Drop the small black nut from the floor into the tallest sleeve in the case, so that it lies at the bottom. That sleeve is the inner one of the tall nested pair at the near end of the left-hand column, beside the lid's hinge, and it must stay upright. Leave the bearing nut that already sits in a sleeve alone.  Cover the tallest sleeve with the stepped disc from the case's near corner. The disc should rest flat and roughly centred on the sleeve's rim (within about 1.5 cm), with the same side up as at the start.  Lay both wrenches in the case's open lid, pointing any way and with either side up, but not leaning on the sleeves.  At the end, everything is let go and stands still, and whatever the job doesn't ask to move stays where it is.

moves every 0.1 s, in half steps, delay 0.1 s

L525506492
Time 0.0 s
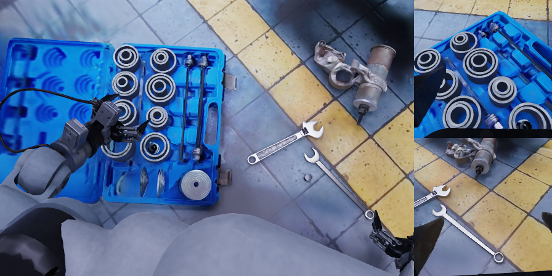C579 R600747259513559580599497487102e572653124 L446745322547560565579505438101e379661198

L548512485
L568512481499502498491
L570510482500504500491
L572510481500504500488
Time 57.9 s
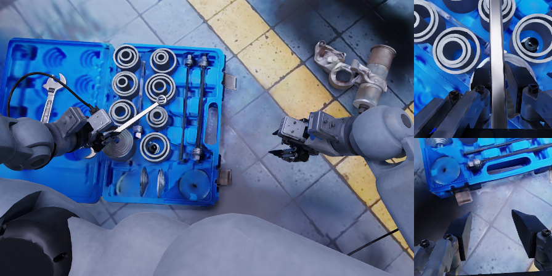C579 R526741295451586513524499597045e606678207 L429766310537587534565502424015e367617280

L473496509501462497490
L473498507501460497490
L472498510503462497490
L469500509503462497490
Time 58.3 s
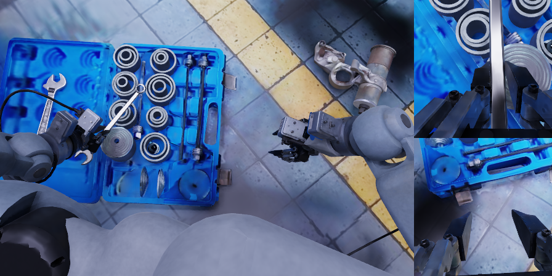C579 R526741295451586513524499597045e606678207 L421767311526587543584502445015e365619275

L463506511502462499490
L462510512503460497490
L457516516503462497490
L446524520504466498490
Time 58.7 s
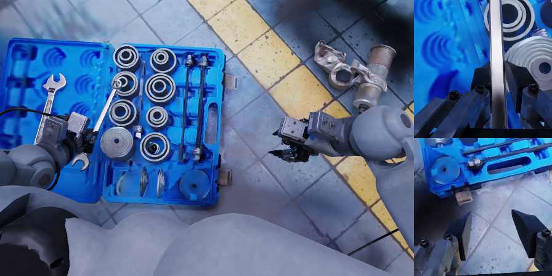C579 R526741295451586513524499597045e606677208 L412770311514587547595501470015e361624265

Re508492503 L445532523504474500490
Re509490505 L448540520504482500490
L451544518504492498490
L454546519
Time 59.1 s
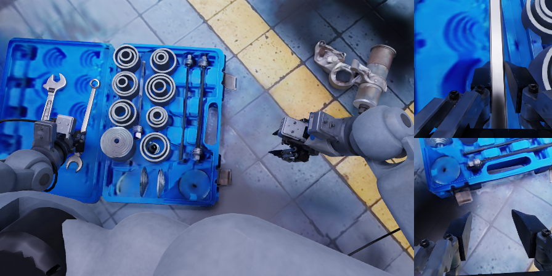C579 R526741295451586513524499597045e607676208 L402779313508587549598501482015e359633253

L468528517
L476524514
L478526515
L472528511
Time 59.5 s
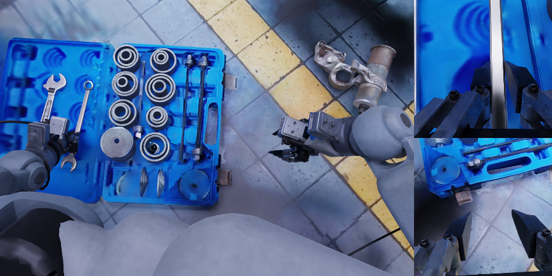C579 R526741295451586513524499597045e607676208 L395785314508587549598501483015e360639248

L481518512
L492514512
L496514512
L498514512
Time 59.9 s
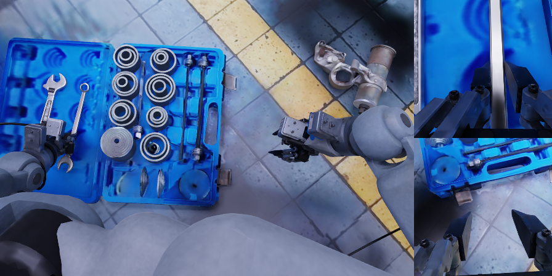C579 R526741295451586513524499597045e607676208 L392790314508587549599501483015e360643246

L498512512
L500510511
L500510511
L500512511
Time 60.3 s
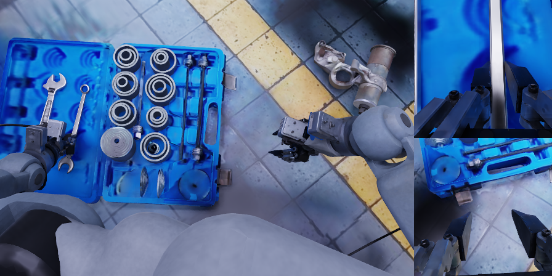C579 R526741295451586513524499597045e607676208 L392793314507587549599501483015e361646244

L500506511
L500500511
L502496510
L505496511
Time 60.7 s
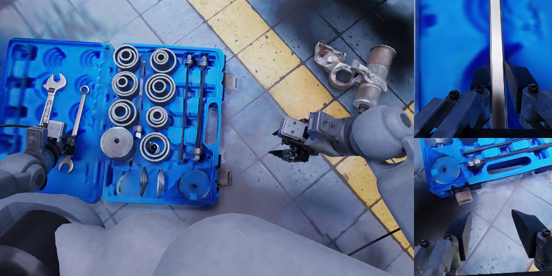C579 R526741295451586513524499597045e607676208 L391794314507587550599501483015e362648244

L504496509
L504496509
L504496509
L504496509
L504496509
L504496509
L503496507
L502498506
hold
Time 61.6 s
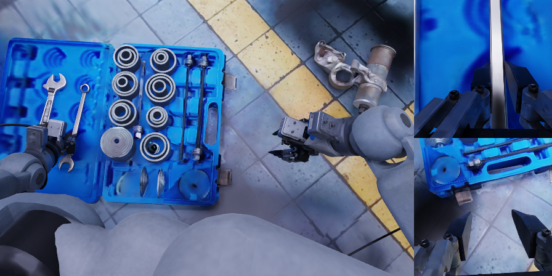C579 R526741295451586513524499597045e607676208 L392794315507586550599501483015e362648244

hold
hold
L500500500500500500518
L500500500500500500518
L500500500500500500515
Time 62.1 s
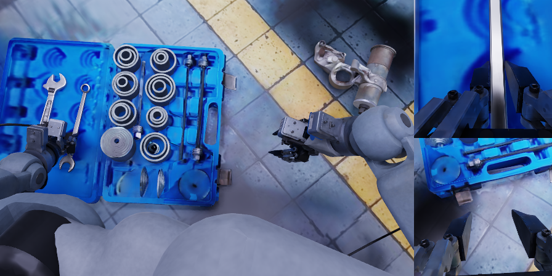C579 R526741295451586513524499597045e607676208 L392794315508586551599501483027e362648244

L500500500500500500505
hold
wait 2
L500470500
L500440500
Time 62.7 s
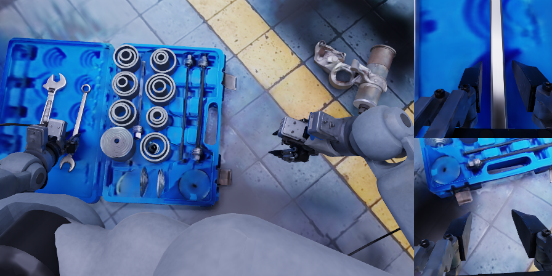C579 R526741295451586513524499597045e607676208 L392792315507586551599501484030e361643247

L501412497
L505400491
L508414488
L512436482e502422532
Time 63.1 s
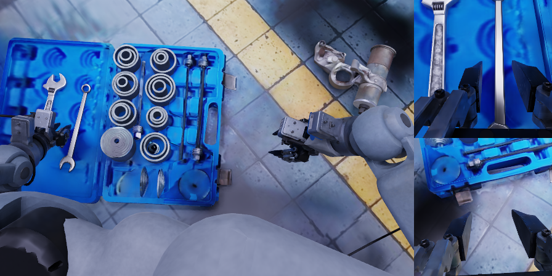C579 R526741295451586513524499597045e607676208 L390772319507585553599501485030e359626257

L512474476494504502500e490474465
L490486487e491490467
L500496500
L500500496
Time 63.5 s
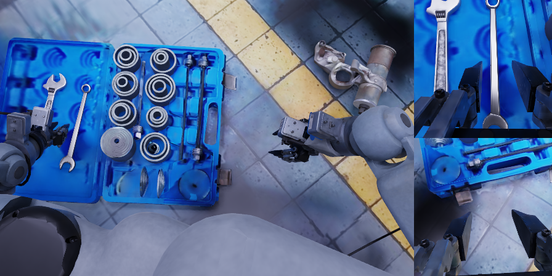C579 R526741295451586513524499597045e607676208 L392768316507586551599502483030e359619260

L499502492
L500502494
L500502494
L500502494
L500502494
L500502494
L500502496
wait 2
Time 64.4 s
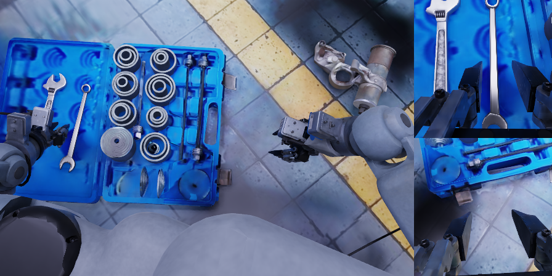C579 R526741295451586513524499597045e607676208 L392768316507586551599502483030e359619260

hold
hold
hold
hold
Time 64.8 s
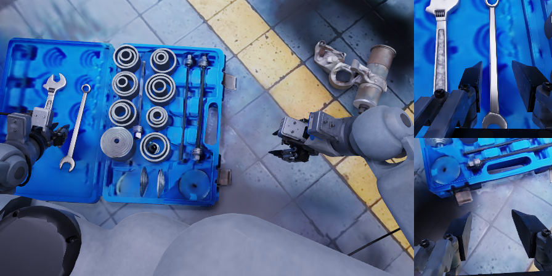C579 R526741295451586513524499597045e607676208 L392768315507586551599502483030e359619260

hold
hold
hold
hold
